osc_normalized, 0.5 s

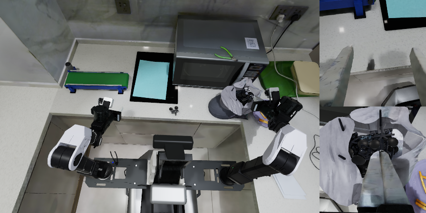R 353 -435 221, 88 11 -46, 12 -99 -1, 4. L 306 283 146, 85 -17 -51, -19 -98 0, 65. Camera -105 49 970, 46 0 -89, 3 -100 2

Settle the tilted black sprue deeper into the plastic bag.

[0.156, 0.081, 0.058, -0.108, 0.528, -0.048, 1.00, 0.000, 0.000, 0.000, 0.000, 0.000, 0.000, -0.29]
